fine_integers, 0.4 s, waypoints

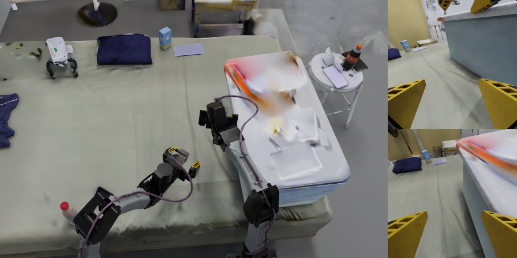R 503 -204 315, 81 -12 -57, -17 -99 -3, 93. L 385 -73 197, 77 -61 -19, -62 -78 -1, 94. Camera -245 -8 1354, 55 -8 -83, -8 -100 4
50281,-20434,31470,27269,-2530,14321,9329,38509,-7280,19728,20277,-7113,16790,9394

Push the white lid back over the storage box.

43498,-21803,38471,26700,-2900,13959,9440,38516,-7304,19471,20336,-7184,16728,9440
